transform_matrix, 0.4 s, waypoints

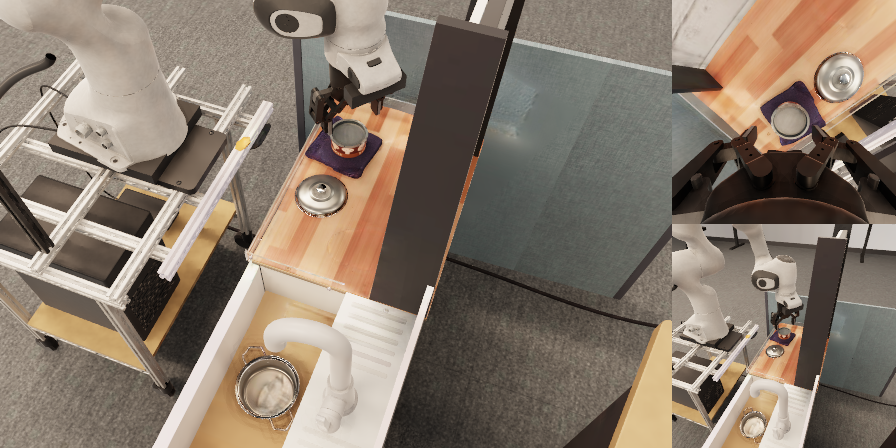R 335 128 167, -2 6 -100, -66 -75 -3, 85. Camera 567 -563 943, -19 52 -83, 94 35 0
matrix: 0.747 -0.665 -0.022 0.335 -0.663 -0.746 0.064 0.128 -0.059 -0.033 -0.998 0.167; gripper: 0.085

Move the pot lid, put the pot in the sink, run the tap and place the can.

matrix: 0.767 -0.642 0.001 0.325 -0.642 -0.767 -0.001 0.106 0.001 0.000 -1.000 0.247
